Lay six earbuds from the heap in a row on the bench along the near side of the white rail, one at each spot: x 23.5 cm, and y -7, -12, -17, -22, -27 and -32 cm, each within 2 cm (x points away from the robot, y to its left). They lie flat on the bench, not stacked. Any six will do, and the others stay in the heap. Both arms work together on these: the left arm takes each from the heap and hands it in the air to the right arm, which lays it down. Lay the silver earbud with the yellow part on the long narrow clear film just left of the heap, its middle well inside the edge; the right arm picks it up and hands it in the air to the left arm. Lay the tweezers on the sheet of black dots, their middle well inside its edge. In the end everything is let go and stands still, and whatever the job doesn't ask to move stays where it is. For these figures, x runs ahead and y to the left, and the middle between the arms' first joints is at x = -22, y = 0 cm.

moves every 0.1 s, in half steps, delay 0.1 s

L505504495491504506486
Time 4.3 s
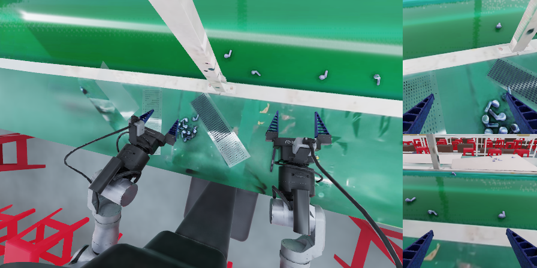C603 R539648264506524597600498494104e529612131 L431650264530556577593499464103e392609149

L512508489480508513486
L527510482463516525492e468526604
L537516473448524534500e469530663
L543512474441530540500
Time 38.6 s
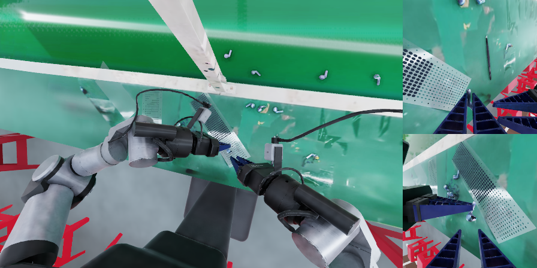C603 R491646229437565541570571496025e564597144 L489651237570571495568431475009e380597216

R473528516
R477526515
R486514511498502500475
R495506505498502500475
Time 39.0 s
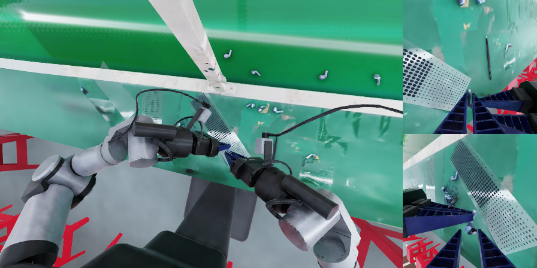C603 R487651232437566541570571495016e561601147 L489651237570571495568431475009e380597216

R497500503500500502486
R497500503500500502486
R497500503500500500486
hold
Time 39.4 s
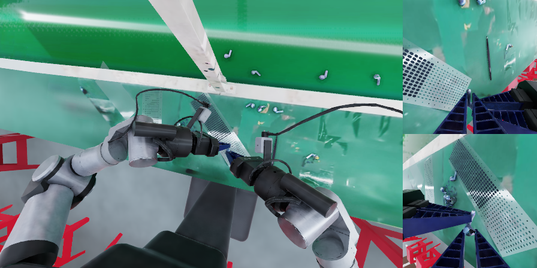C603 R487651232437566541570571495015e560601147 L489651237570571495568431476009e380597216

hold
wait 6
L502500498500500500514
L500498498500500500512
R503500503500502502490 L488490501500498502508
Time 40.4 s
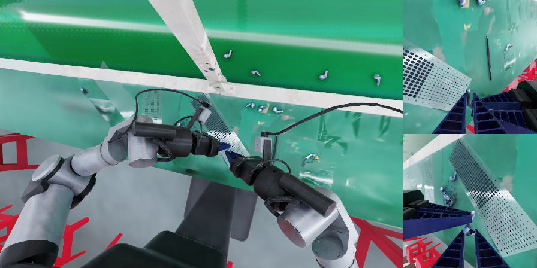C603 R487651232437566541570571495015e560601147 L489651236570571495568431475019e379597216

R507500505500504502490 L475486506
R538510522499518504490 L458490514496484509500
R566516538500530508490 L447496518489470515500
R601526555498546511490 L435510523484456522500
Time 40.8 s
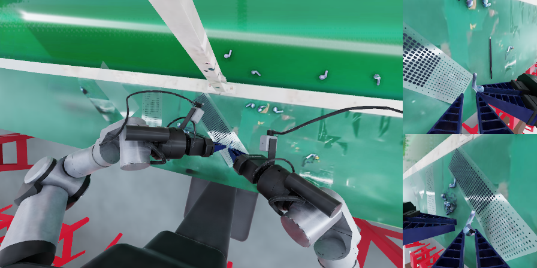C603 R493652237439563549566574487015e559601145 L482649238566575499574434487019e376595215

R620530567497556513490 L428522526480444529500
R629534571497558515490 L420528528476436532500
R629534573499558515490 L417528531477432534500
R626532570499556515490 L417528531475432534500
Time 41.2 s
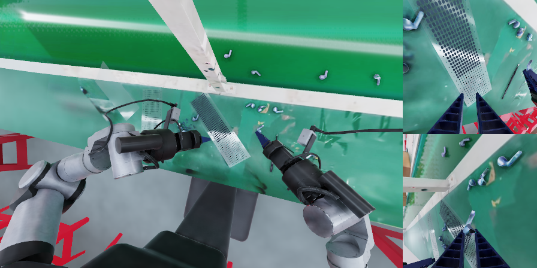C603 R519658252458557570547580463015e556603141 L465654243544589511582455535019e374595213

R622530567499554515490 L419526531475432534500e527518502
R593530551498542511490 L418526537477432536500e532516507
R565532535499528506490 L419526533477432534500
R535530517499514504490 L429522530480442529500
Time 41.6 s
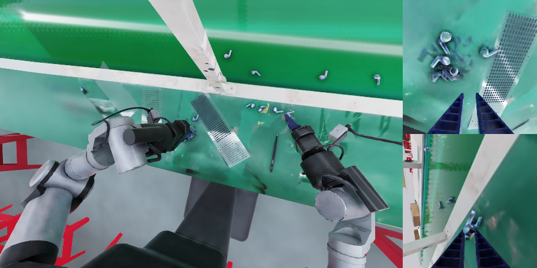C603 R536663263475555580529583452015e552606144 L450659247518598508565482574019e378598214

R513526505 L440518526483450524500
R504520501 L459512519489466517500e504480528
R502516500 L474506514494482510500e494474528
R502508500 L484504510499492506500
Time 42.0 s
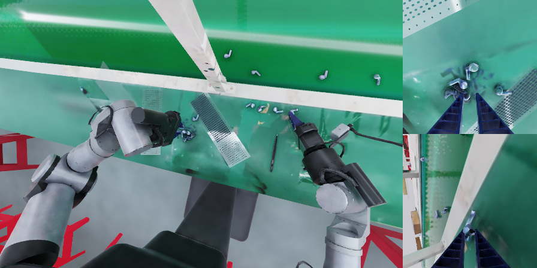C603 R539667264477555580526583451015e551607146 L441663251502600500541499591019e381596218

L493502506
L495500505
L495500505
L495500505
L497500503
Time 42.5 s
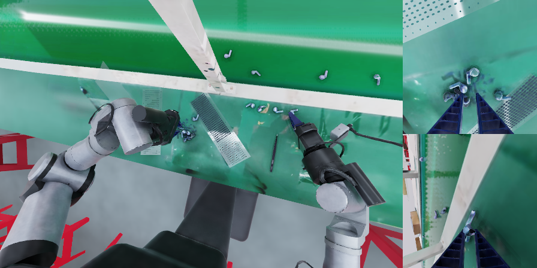C603 R539668264477555580526583450015e551607146 L439663251501600500539500592019e381595220

hold
hold
hold
R500500500500502500514 L498506500
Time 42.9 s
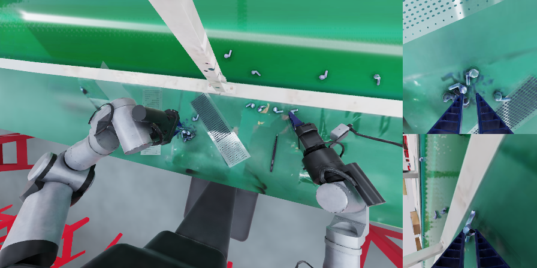C603 R540668264477555580526583450015e551607146 L439663252500600500538500592019e381595220

R500500500500502500506 L498512502
R500496492 L500524500498498500500
R503492487 L499532496e497494507
R508486480 L499534496e495492507
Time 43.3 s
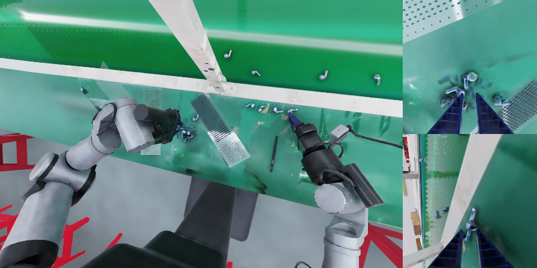C603 R540667263478555581525583450021e551607145 L440667252501600500537500593019e381595220

R509482475 L496528501
R505480478 L498518498
R501478485500498498500 L500510498
R492474490500492498505 L500506498500500500480
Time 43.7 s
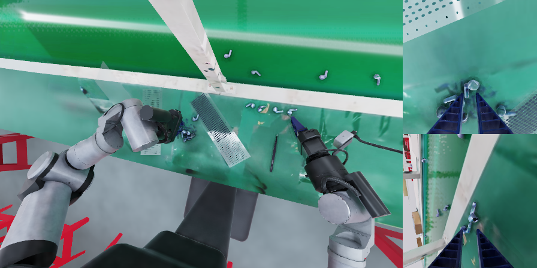C603 R540663259478555580525583450021e552606141 L439671252500600500537500593019e381595220

R485472489498486498505 L502504498500500500480
R474474483498480498500 L501496496500500500492
R465478481497474497500 L501488496500500500492e494486512
R451480474495466495500 L503468497500500500492e492478518
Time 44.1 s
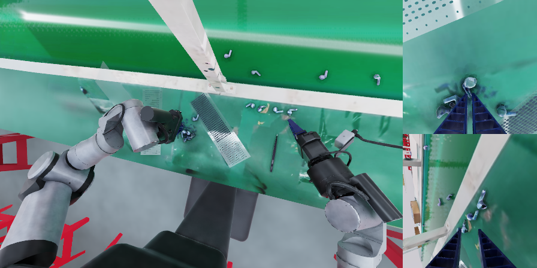C603 R535659256467557575533581452025e557603141 L439670252500600500537500593008e381594221

R444478472495462495500 L508452498
R442476470493460495500 L525452492503510495492
R440476469493458495500 L538458487506518490492
R440474469495458495500 L556470477513534483492
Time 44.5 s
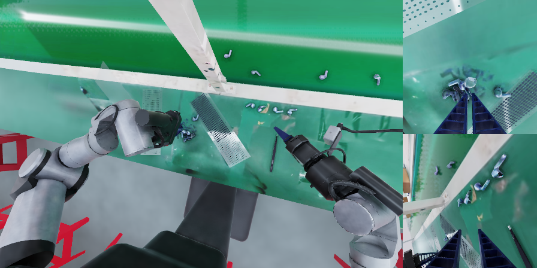C603 R523654249449562560548578460025e563599146 L443661250503600502543497590008e379591223

R439476467493458495500 L568482472518548478492e485494495
R440474469493456495500 L574488463520560471492e477498487
R440474469495456495500 L578486464525568468492
R443476468495458495500 L577488460525568468492
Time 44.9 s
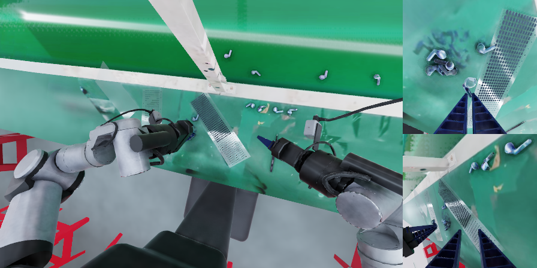C603 R510649242436566538561575474025e566596155 L460657245527595513573471562008e376590221

R443476466493458495500 L577488458524570468492
R449478473495464495500 L575488461523568466492
R455482475495468497500 L576488462523568466492e495508489
R462486478496472499500 L564492467522562470492e503508495
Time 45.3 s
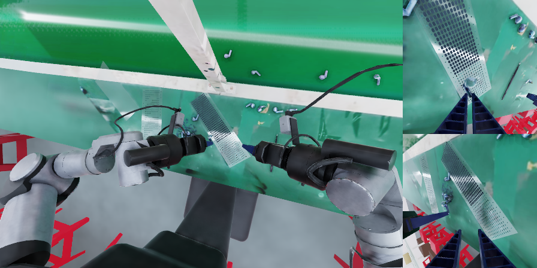C603 R499645236430569517568572488025e567594165 L477653237556583507582444509008e374590219

R472490484498478498500 L559492472521554473492
R483494489498488498500 L543496480516540480492
R490496494498494498500 L532496487509528486492
R497498497 L517498494505516493492
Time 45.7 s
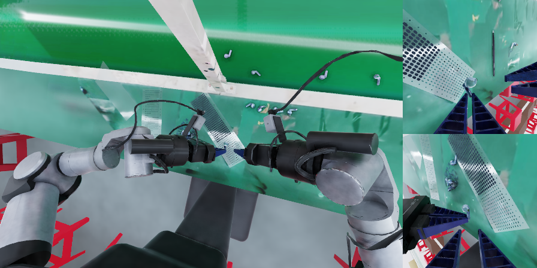C603 R495643234429570509570572494025e566594171 L487652231569572496569432477008e375591220

L506500501
hold
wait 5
R495508503
R488514509
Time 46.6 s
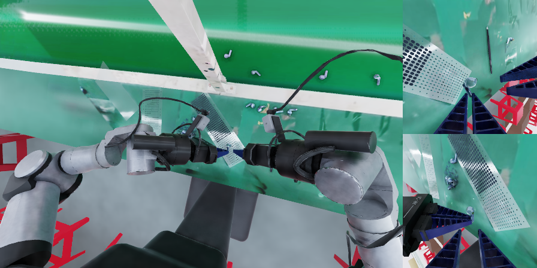C603 R494643234429570508570571494025e565594172 L487652231570571495568431475008e376590221

R476524514
R469530517
R470530511
R473526506
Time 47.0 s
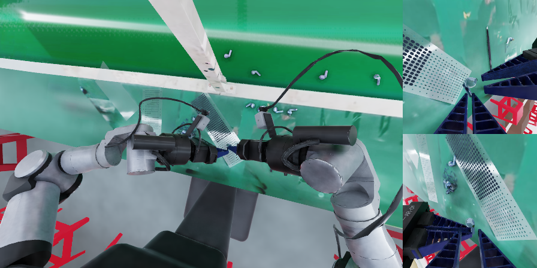C603 R489649236429570508570571494025e561596174 L487652231570571495568431475008e376591221

R484516502502498500475
R492506502502498500475
R497500503502500500488
R498500502502500500488
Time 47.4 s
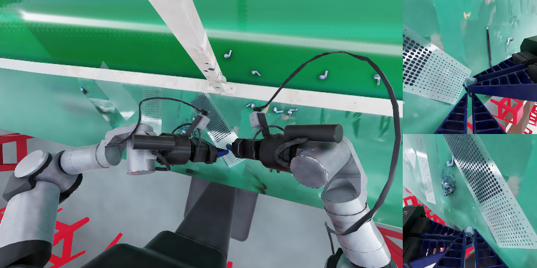C603 R487651236429570507570571495013e560598175 L487652232570572495568432475008e376591221

R498500502502500500488
hold
L500500498500500500525
L500498498500500500525
R500500502500502502490 L486492501500498502518
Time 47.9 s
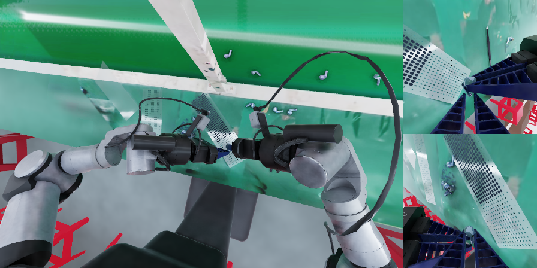C603 R487651237429570508570571495013e560598174 L488651231570571495568431475029e375590221

R505500503 L473486506499496504500
R532506513501514504490 L445494519494480518500
R559510524501526506490 L422504526488466529500
R596520534500542508490 L407520531485454542500
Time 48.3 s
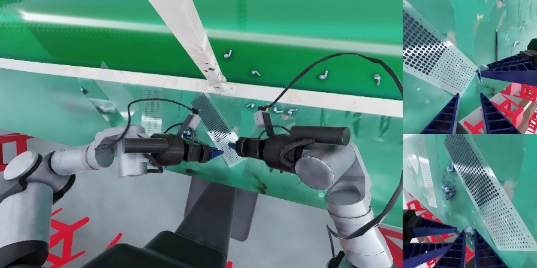C603 R493652239429568515567573489013e561598170 L477651234561579500579440489031e373587221

R619522545500552510490 L397534535483446551500
R638526549498556511490 L396534540483444553500
R639526551499558513490 L397536542483444553500e528510514
R642528550499560513490 L406534540484448549500e534516513
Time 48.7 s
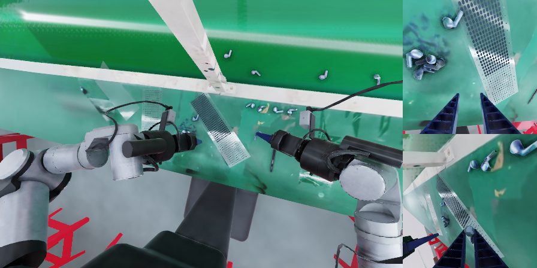C603 R515656248433563539554578468013e564598161 L457658240528596505592471526031e373585223

R640526548501560514490 L415530533485452544500
R634524548501558512490 L444518525492468528500
R627526545499554513490 L470510513495484513500
R598524535500540510490 L487504505497492507500
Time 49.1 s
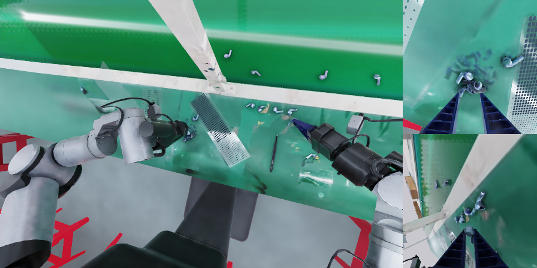C603 R546661260452556567525582449013e562600157 L442663245501600500584499554031e379587226

R573524525501530506490 L495502503
R538524514501516504490
R513524505500506502490 Le495488507
R503520503 Le496486509
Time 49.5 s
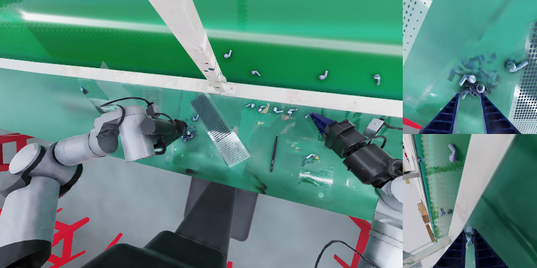C603 R556666263460555573517583447013e560601160 L442663245500600500584500555031e380587226

R502516502 L497500503
R500506500
R500502500
hold
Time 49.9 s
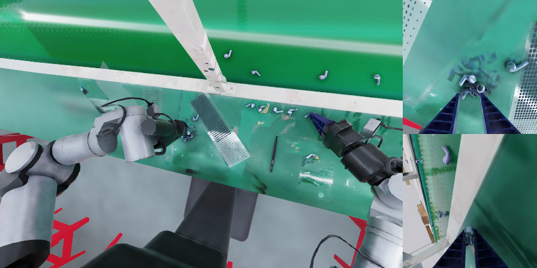C603 R556668264460555574516583447013e559602162 L442663245500600500584500555031e379585227

hold
hold
hold
R500498500500500500514 L495506505500502500500
R500498500500500500506 L494512508
